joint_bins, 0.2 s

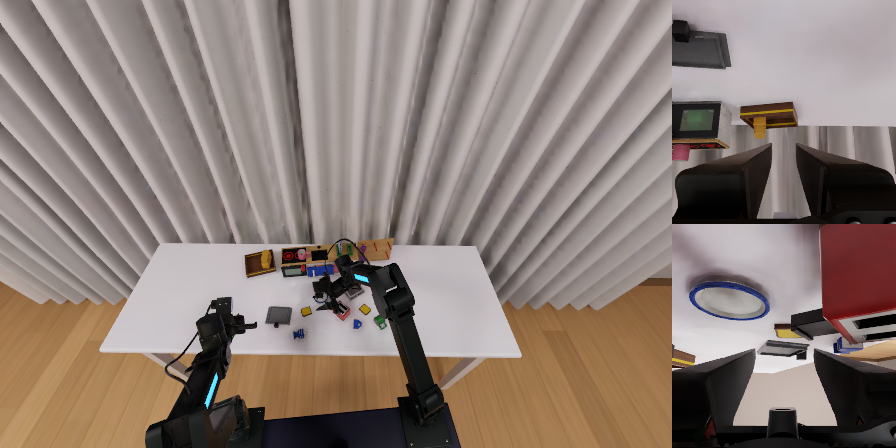R joints 20 138 89 -29 -47 -76, 381 40 41, -14 74 -66, -98 -21 -2, 50. L joints 16 62 17 6 10 10, 294 307 150, 78 4 -62, -4 100 2, 18. Camera -112 -5 1016, 68 -4 -73, -6 -100 0

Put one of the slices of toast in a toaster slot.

129 133 136 122 128 123 156 133 125 130 121 130 131 52
